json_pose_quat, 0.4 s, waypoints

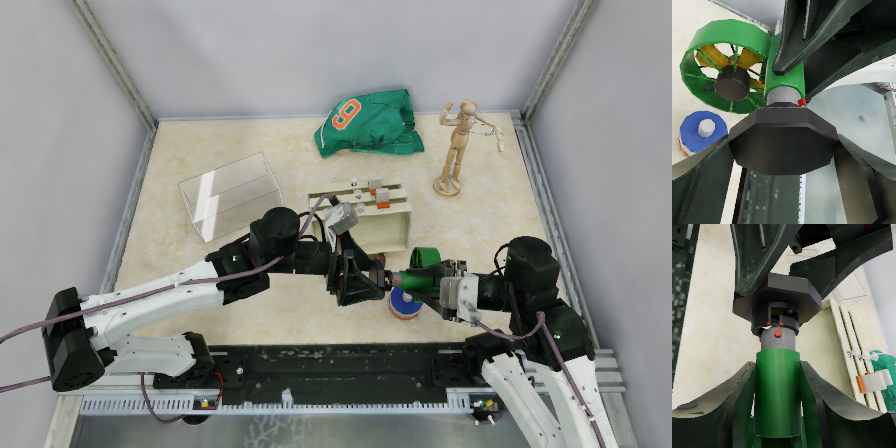R 102 -136 277, 18 97 -19, 85 -6 53, 32. L 112 -74 276, 1 -99 -16, -88 -9 47, 70. Camera -165 -23 952, 50 2 -87, 0 -100 -3
{"right": {"position": [0.102, -0.136, 0.277], "rotation": [0.254, -0.433, -0.638, -0.584], "gripper": 0.032}, "left": {"position": [0.112, -0.074, 0.276], "rotation": [0.553, 0.659, -0.385, 0.334], "gripper": 0.070}}

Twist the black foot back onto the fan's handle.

{"right": {"position": [0.102, -0.136, 0.278], "rotation": [0.252, -0.431, -0.638, -0.587], "gripper": 0.000}, "left": {"position": [0.113, -0.074, 0.278], "rotation": [0.554, 0.658, -0.385, 0.336], "gripper": 0.030}}
